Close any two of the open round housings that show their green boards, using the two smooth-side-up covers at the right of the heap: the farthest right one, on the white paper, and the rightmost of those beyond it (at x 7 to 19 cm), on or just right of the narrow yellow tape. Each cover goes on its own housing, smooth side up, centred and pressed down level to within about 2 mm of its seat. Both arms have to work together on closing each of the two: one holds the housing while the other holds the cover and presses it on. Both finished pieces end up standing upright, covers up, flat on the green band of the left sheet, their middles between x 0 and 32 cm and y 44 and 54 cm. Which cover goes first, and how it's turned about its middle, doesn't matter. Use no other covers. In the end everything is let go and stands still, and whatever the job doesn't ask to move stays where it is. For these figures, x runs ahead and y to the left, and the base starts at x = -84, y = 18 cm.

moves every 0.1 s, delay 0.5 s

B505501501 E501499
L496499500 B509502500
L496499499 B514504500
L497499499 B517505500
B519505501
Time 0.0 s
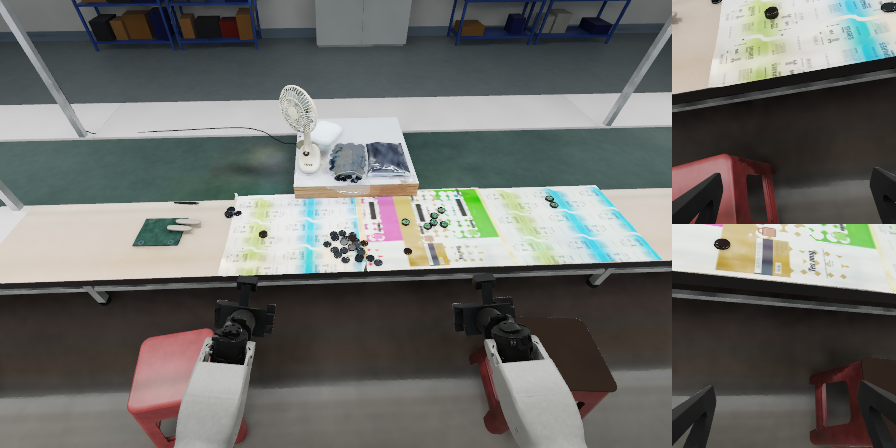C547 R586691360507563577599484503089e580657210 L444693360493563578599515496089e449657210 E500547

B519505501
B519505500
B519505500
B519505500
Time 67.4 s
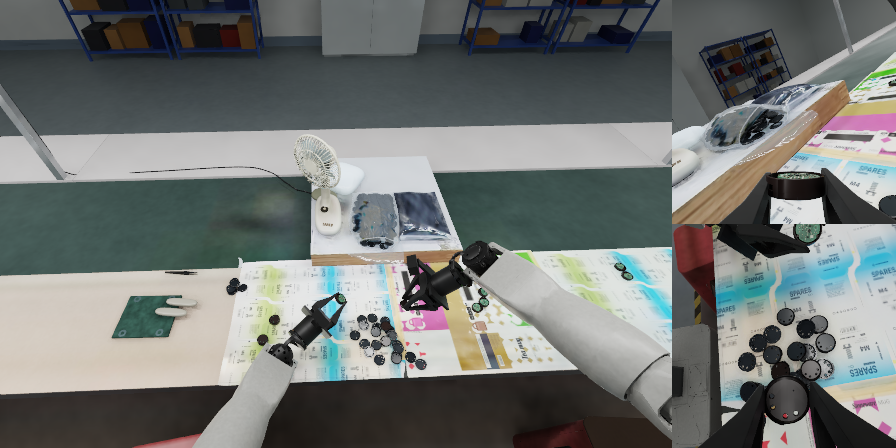C546 R543686360429570495515522596028e623625266 L505699371571489570568537437030e449652239 E500546

R461499510493512508490
R463499512493513508504
R463504509494512508500
R464508505494510508490
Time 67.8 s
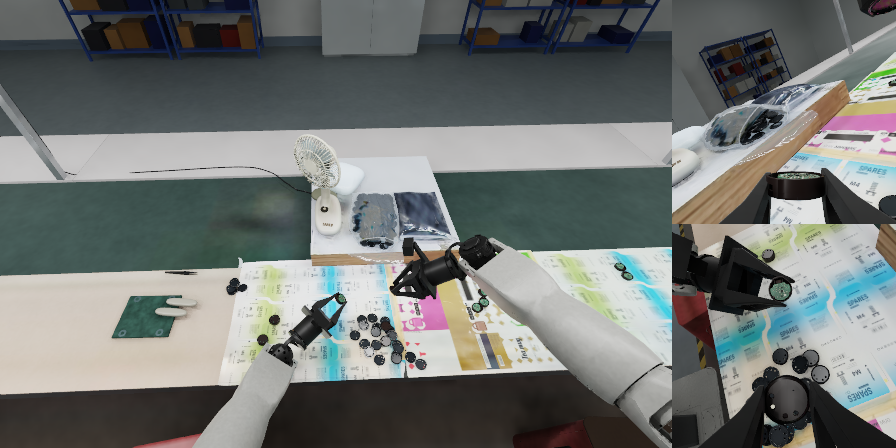C546 R533680365423563505531531590028e617630265 L505699371571489570568537437030e449652239 E500546

R475506500496505506490
R482507498498501503504
R488509501
R489508504500500501490
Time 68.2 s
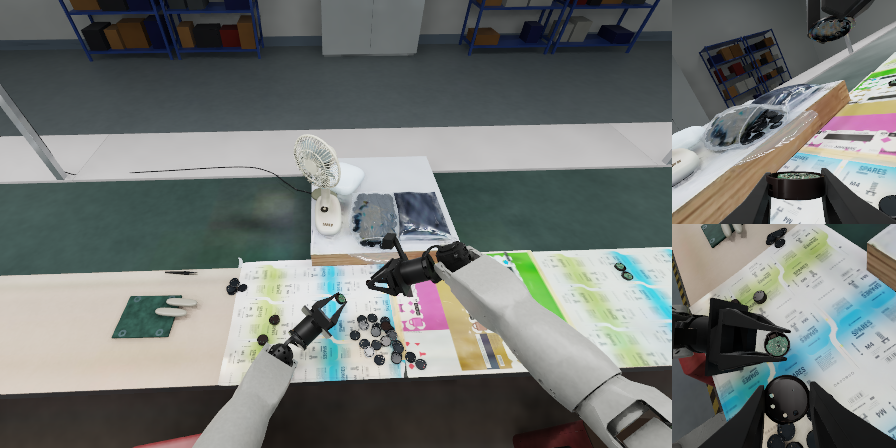C546 R519681371419557516544541580028e606637263 L505699371571489570568537437030e449652239 E500546

R489504503
R490499501500499502504
R493499501
R496500501501499501490
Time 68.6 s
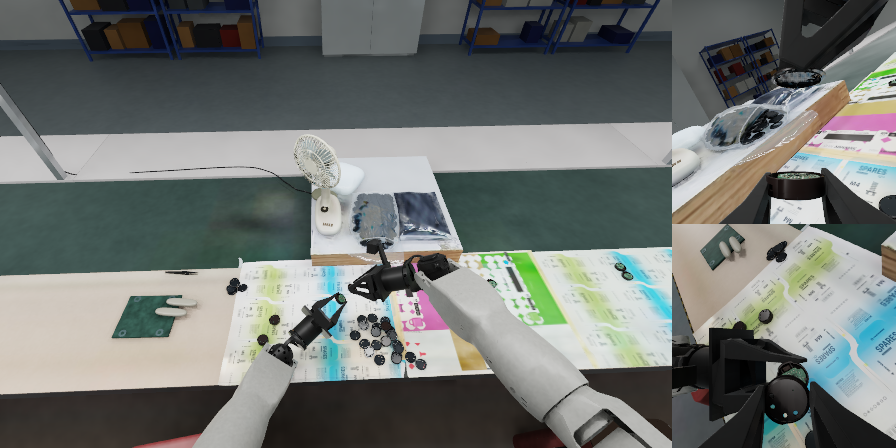C546 R511686371418554518547546576028e597640262 L505699371571489570568537437030e449652239 E500546

R495501500
R495501500500499501504
R495501501
R494501500
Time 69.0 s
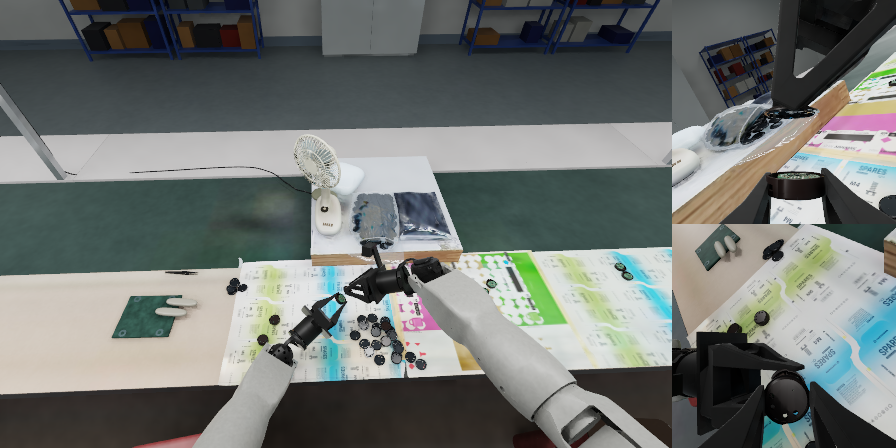C546 R508689371418554518546546575028e594641263 L505699371571489570568537437030e449652239 E500546

R495498501501499501490
R497496501
R499495502500500501504
R500495502
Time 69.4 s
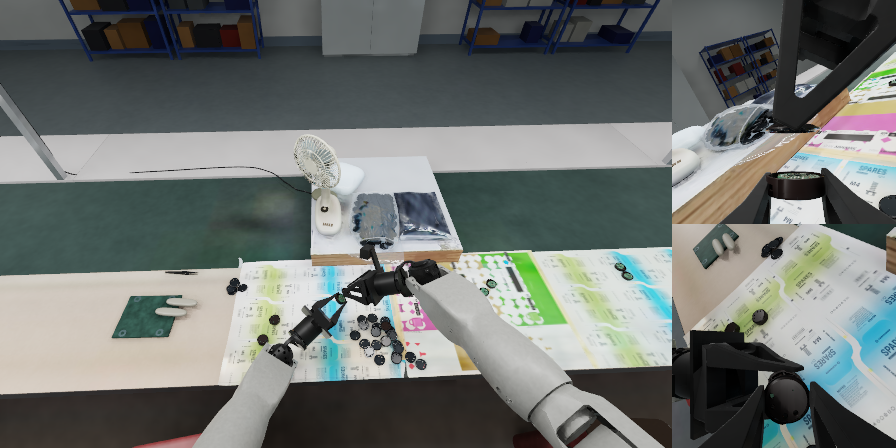C546 R507692371418554518547546576028e593641263 L505699371571489570568537437030e449652239 E500546

R499495501500499502490
R499495501
R500496501500500501504
R500496501
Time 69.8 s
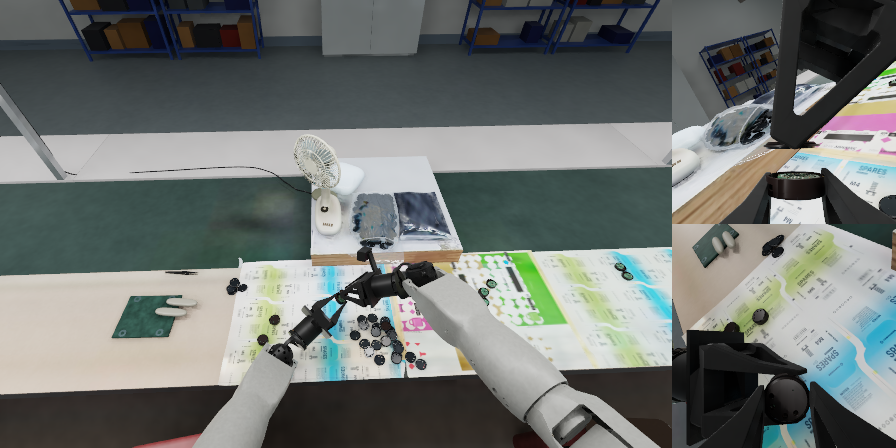C546 R506693370418554518547546576028e592641263 L505699371571489570568537437030e449652239 E500546

R499499500
R500500500500500500490
R500501499
R499502498500500500504
